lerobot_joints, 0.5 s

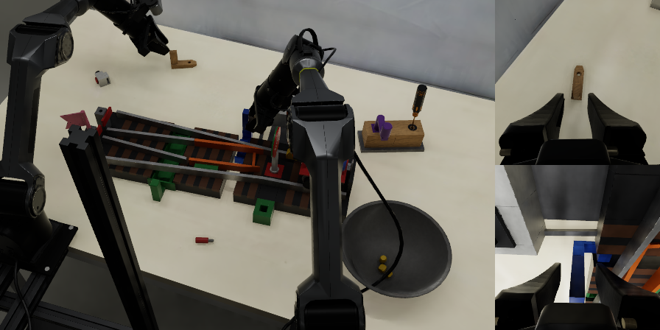R joints 21 139 -114 28 64 94, 422 10 63, -6 42 -91, -98 -17 -1, 41. L joints 13 144 -122 -41 65 87, 555 309 71, 36 -52 -77, -82 -57 0, 29. Camera -360 -317 960, 57 25 -78, 40 -92 0
{"right_j1.pos": 21.3, "right_j2.pos": 138.5, "right_j3.pos": -113.9, "right_j4.pos": 28.4, "right_j5.pos": 64.5, "right_j6.pos": 94.1, "right_grip.pos": 41, "left_j1.pos": 13.1, "left_j2.pos": 143.9, "left_j3.pos": -122.1, "left_j4.pos": -40.6, "left_j5.pos": 65.3, "left_j6.pos": 87.0, "left_grip.pos": 29}

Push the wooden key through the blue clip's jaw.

{"right_j1.pos": 21.5, "right_j2.pos": 139.8, "right_j3.pos": -113.4, "right_j4.pos": 30.5, "right_j5.pos": 62.8, "right_j6.pos": 92.7, "right_grip.pos": 41, "left_j1.pos": 12.1, "left_j2.pos": 145.7, "left_j3.pos": -122.9, "left_j4.pos": -40.9, "left_j5.pos": 64.3, "left_j6.pos": 87.2, "left_grip.pos": 29}
